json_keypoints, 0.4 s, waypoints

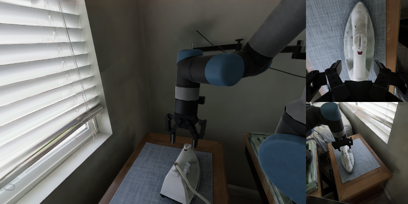R 330 -85 171, 4 19 -98, -99 17 -1, 63. Camera 269 344 500, 33 -87 -37, -94 -32 -8
{"arm": {"points": [325.3, -107.6, 288.4, 371.3, -92.0, 171.1, 289.2, -77.8, 170.4]}}

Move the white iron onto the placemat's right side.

{"arm": {"points": [321.1, -104.0, 267.6, 366.9, -88.2, 150.2, 284.9, -73.1, 149.8]}}
